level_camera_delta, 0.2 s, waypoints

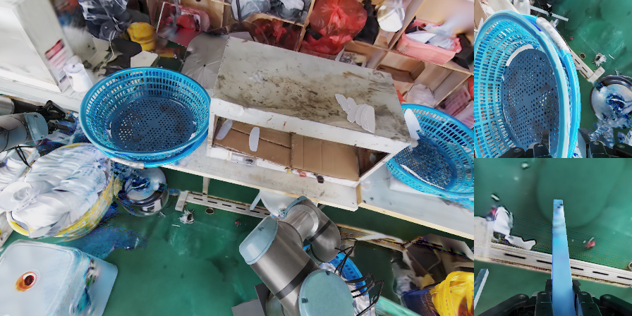R 373 1463 472, -12 85 51, -99 -7 -13, 24. L -518 745 585, 52 75 40, -60 66 -46, 36. Camera 1703, 11 83 55, 99 -13 0

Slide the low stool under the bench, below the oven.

R502501515499503500477 L500500500500500500501
